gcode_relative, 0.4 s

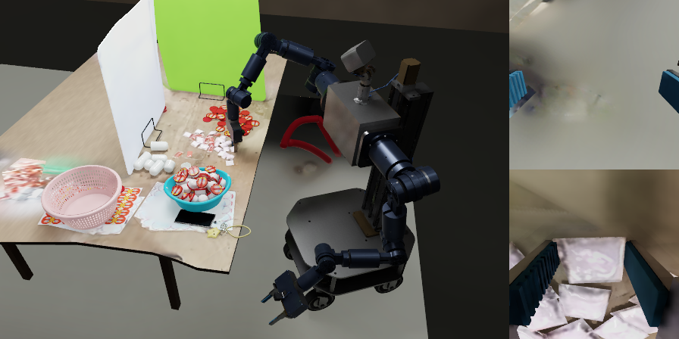R 511 -359 12, 0 0 -100, -1 100 0, 43. L 567 424 -198, 73 2 -69, 2 -100 -1, 92. Base. Head -51 41. Camera 844 1225 1266, -20 -73 -66, -96 27 0

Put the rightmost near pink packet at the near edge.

T1 G91 G1 X-3.7 Y14.2 Z41.6 A-0.1 B0.4 C6.8 S38.0
T2 G91 G1 X0.0 Y0.0 Z0.0 A0.0 B0.0 C0.0 S91.6
